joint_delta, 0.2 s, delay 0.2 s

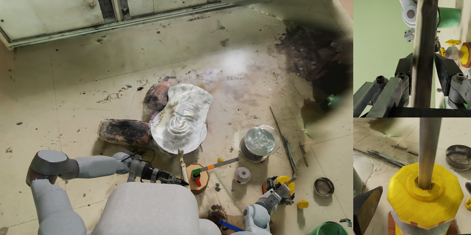R joints -89 70 35 91 42 2 37, 345 -549 140, 58 -64 -50, -73 -68 2, 101. L joints 9 -57 85 -70 66 -29 -61, 285 -79 272, -26 -96 0, 0 0 -100, 26. Camera -7 -37 1476, 45 1 -89, 5 -100 2

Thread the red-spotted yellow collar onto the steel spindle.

R431518489605480478551501 L500500500500500500500474
